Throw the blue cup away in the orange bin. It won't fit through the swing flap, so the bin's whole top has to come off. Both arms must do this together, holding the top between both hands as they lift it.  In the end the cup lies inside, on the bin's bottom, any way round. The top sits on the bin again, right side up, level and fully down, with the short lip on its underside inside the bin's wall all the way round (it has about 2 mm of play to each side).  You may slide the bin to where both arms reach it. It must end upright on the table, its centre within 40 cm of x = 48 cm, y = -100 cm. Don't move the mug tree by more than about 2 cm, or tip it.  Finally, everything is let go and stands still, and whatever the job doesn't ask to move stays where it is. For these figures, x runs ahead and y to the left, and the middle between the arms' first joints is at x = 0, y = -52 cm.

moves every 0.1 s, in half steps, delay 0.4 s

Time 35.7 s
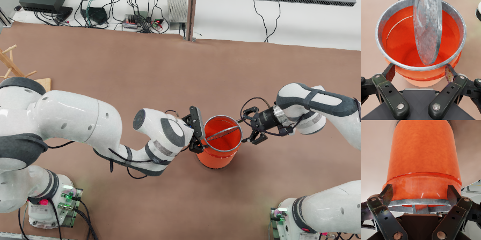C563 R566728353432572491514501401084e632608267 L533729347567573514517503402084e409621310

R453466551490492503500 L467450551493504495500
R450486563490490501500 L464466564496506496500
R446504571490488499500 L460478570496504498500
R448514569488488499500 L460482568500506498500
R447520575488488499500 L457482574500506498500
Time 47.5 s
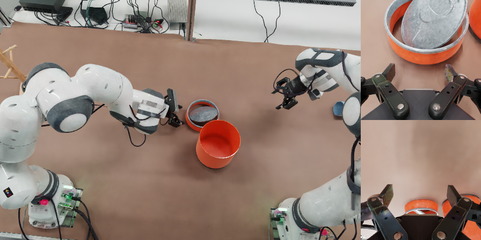C563 R622752404453588494508497400084e630619316 L511776394570570512516500401084e420641339

R604490500501506486500
R587492504501506490500
R591492506501506488500
R597492507501506488500
R607492508501506486500
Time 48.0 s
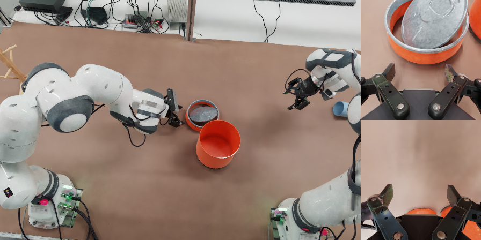C563 R637751403459591495505497400084e632618315 L511776394570570512516500401084e420641339

R591494508501506488500
R595496509501506488500
R599498509499506486500
R609498510499506484500
R593502509499506488500 Le505500491
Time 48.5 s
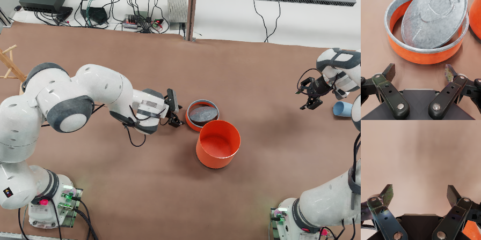C563 R652749403465594497503497400084e635618314 L511776394570570512516500401084e420641339

R597504511499506488500 Le505500491
R603508510499504486500
R618508511499504484500
R599510511499504486500
R603510510499504486500
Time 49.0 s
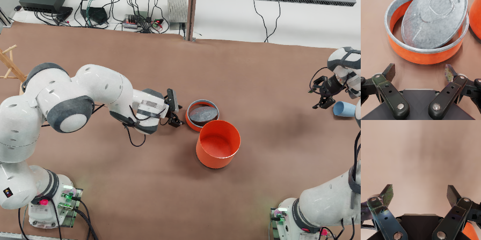C563 R665747402471596498499498400084e637618314 L511776394570570512516500401084e420641339

R607510510499502484500
R618510511498502482500
R602510513499502486500
R606510512499502486500
R612510512499500484500
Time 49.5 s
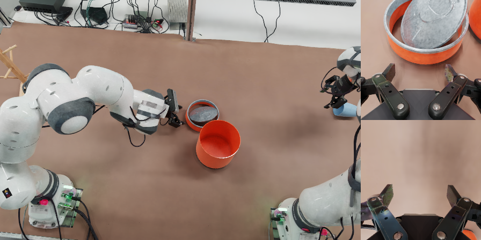C563 R680746402477597499496498400084e639619316 L511776394570570512516500401084e420641338

R622510511498500482500
R603510508499500484500
R607510508500500484500
R611510510500498484500
R623508509500498482500
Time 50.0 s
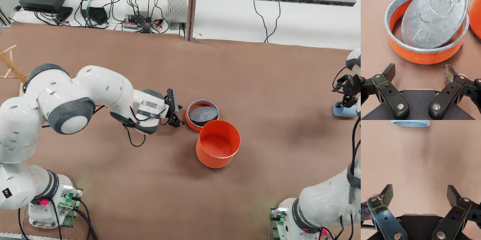C563 R695744403484599499493498400084e641621318 L511776394570570512516500401084e420641338

R607510508499498484500
R607520508499498484500
R603528508499498484500
R601532509499498484500
R585528506499496486500
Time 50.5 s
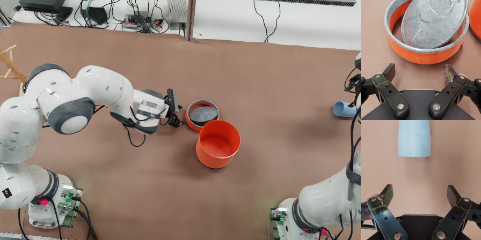C563 R708744403491600500490499400084e643624321 L511776394570570511516500401084e420641338

R573534505499496490500
R561536506499496492500
R555538507499496494500
R551538507499496494500
R547536510502494496500
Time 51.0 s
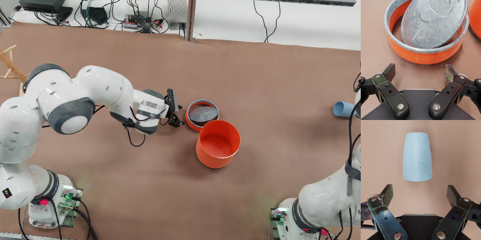C563 R720746403497600500488500401084e646628326 L511776394570570511516500401084e420641338

R543534512502496496500
R541532512
R537532513
R537532513
R534528515504496500500
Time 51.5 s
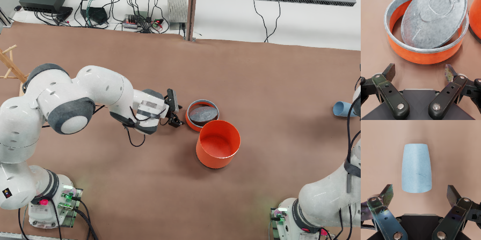C563 R725750403499600498489498401084e648630328 L511776394570570511516500401084e420641338

R530524515504496500500
R528520515504496500500
R523516514504496500500
R523516512506496499500
R523516512504496502500
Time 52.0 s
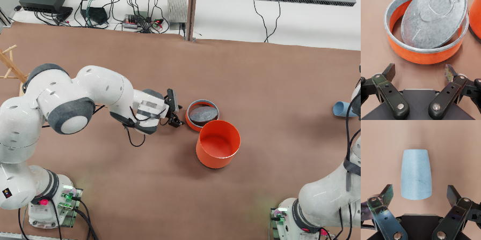C563 R727753403500600497489497401084e649632330 L511776394570570511516500401084e420641338

R521516508
R517512506
R509508505
R500502504
R496496502
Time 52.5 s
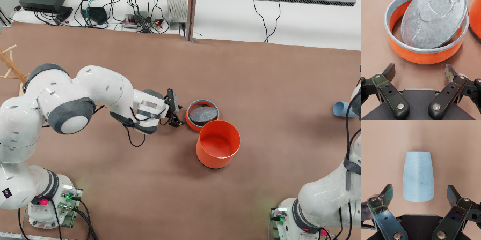C563 R729754404499600499490499400084e650634331 L511776394570570511516500401084e420641338

R494494501
R496494498
R496496496
R496496496
R495496494
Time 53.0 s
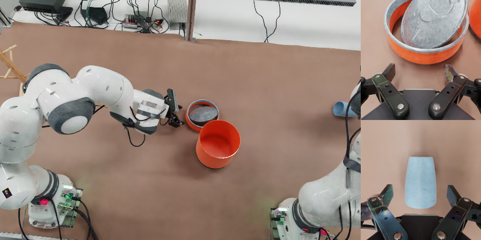C563 R730755405500600499491499400084e651636332 L511776394570570511516500401084e420641338

R495496494
R495496494
R495496494
R495526494
R495552494
R496554496
R502566498
R506570501
R510568501
R510554501
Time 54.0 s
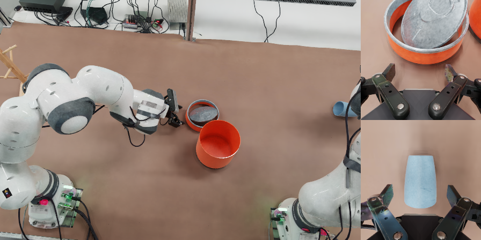C563 R729758404498600499490499400084e651636333 L511776394570570511516500401084e420641338

R512546501
R510540503
R511536505
R511536505
R511536505
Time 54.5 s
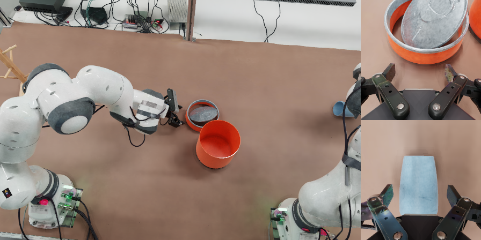C563 R728766404498600499490498401084e652640336 L511776394570570511516500401084e420641338

R513538505
R513538505
R513534505
R513526507
R513520507
